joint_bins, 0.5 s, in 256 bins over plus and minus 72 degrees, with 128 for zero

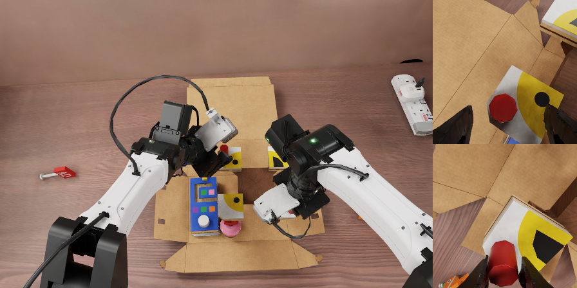R joints 28 96 82 -76 0 -93, 264 -115 155, -2 -2 -100, 87 48 -2, 21. L joints -19 103 73 -24 29 33, 407 36 150, 35 -61 -71, -86 -50 1, 56. Camera 10 55 898, 49 -1 -87, -4 -100 -1

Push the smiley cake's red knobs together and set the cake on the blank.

128 128 128 128 128 128 0 127 131 130 132 127 128 148
